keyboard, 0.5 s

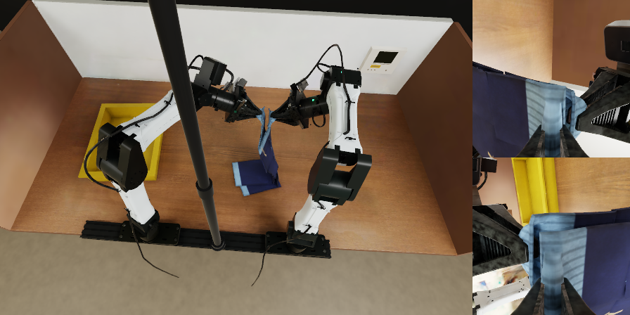R 128 592 496, -81 56 17, 55 83 -9, 11. L 76 598 512, 92 40 -6, 40 -92 2, 11. Camera 912, 1 86 51, 100 -2 0

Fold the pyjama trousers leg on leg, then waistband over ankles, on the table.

R> a41 r98 w2 i3 j9 x11 L> a39 r102 i2 l4 x11
